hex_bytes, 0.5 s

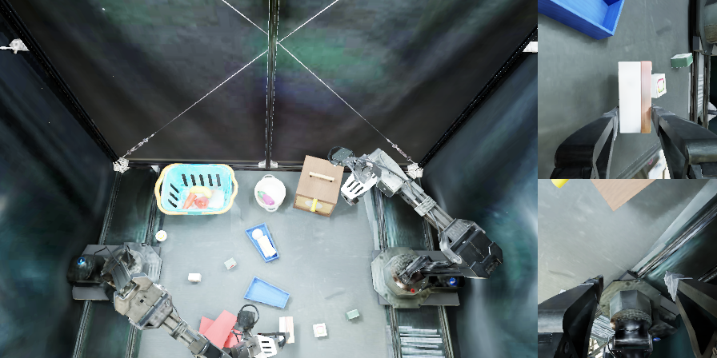R 296 1000 427, 2 100 -3, 75 0 66, 61. L 65 1194 30, 72 57 40, 62 -78 0, 32. Camera 1252, 1 90 43, 100 -2 0

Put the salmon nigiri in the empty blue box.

8008008008008008000007C078A85E7E67F37ED991
